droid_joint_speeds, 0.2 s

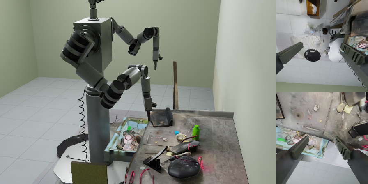R joints 144 -78 14 90 51 -91 -119, 374 -258 185, 9 3 -100, 18 -98 -1, 52. L joints -127 -59 133 -114 -51 115 -54, 381 438 309, 0 0 -100, -2 -100 0, 78. Camera 477 -1838 922, -10 93 -34, 99 10 0

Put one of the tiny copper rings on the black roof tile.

[-0.08, -0.52, -0.36, -0.99, -0.18, 0.68, -0.28, 0.35, 0.00, 0.00, 0.00, 0.00, 0.00, 0.00, 0.00, 0.00]
